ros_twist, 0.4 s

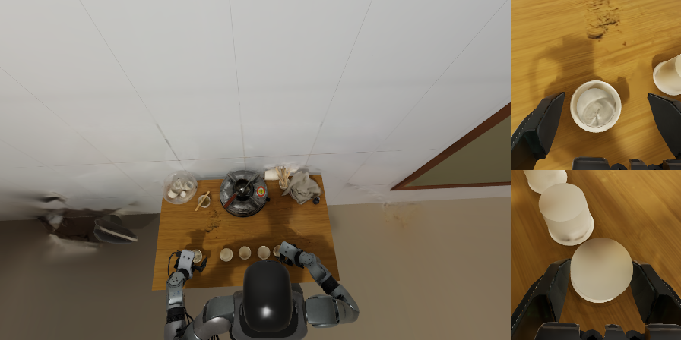R 201 -66 29, 32 64 -70, 88 -47 -2, 50. L 179 288 63, 66 -25 -71, -32 -95 4, 81. Camera 63 34 1166, 42 0 -91, -1 -100 -1

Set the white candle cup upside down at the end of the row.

right_twist: {linear: {x: 0.000, y: 0.000, z: 0.000}, angular: {x: 0.00, y: 0.01, z: 0.00}}
right_gripper: {position: 0.027}
left_twist: {linear: {x: 0.000, y: -0.001, z: -0.001}, angular: {x: 0.00, y: -0.02, z: -0.01}}
left_gripper: {position: 0.082}
